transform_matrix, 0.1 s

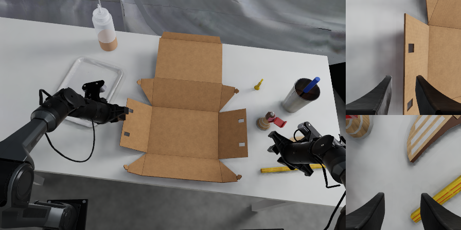R 278 -317 62, 22 18 -96, -55 -79 -28, 39. L 316 199 80, 28 -43 -86, 5 -88 46, 27. Camera -2 14 851, 42 2 -91, 14 -99 5
right matrix: 0.804 -0.551 0.223 0.278 -0.590 -0.786 0.184 -0.317 0.074 -0.280 -0.957 0.062; gripper: 0.039
left matrix: 0.958 0.046 0.283 0.316 0.171 -0.885 -0.433 0.199 0.231 0.463 -0.856 0.080; gripper: 0.027

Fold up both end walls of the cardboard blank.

right matrix: 0.902 -0.349 0.255 0.284 -0.416 -0.863 0.288 -0.286 0.119 -0.365 -0.923 0.071; gripper: 0.030
left matrix: 0.963 0.055 0.264 0.316 0.175 -0.873 -0.455 0.196 0.205 0.484 -0.851 0.080; gripper: 0.026
